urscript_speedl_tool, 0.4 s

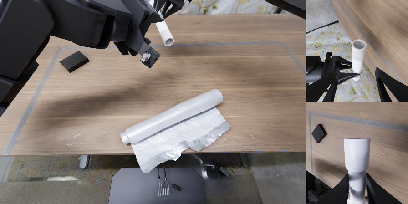R 16 223 437, -46 89 6, 87 43 22, 26. L -1 202 326, 64 48 61, -51 85 -13, 61. Base. Camera 412, 0 86 51, 100 0 0

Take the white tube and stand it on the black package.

speedl(in_tool([0.000, 0.000, -0.001, 0.00, 0.00, 0.00]), a=5) # right
rq_move(215) # right
speedl(in_tool([0.009, 0.000, 0.074, 0.03, 0.02, 0.04]), a=5) # left
rq_move(129) # left
set_base([0.000, 0.000, 0.000])
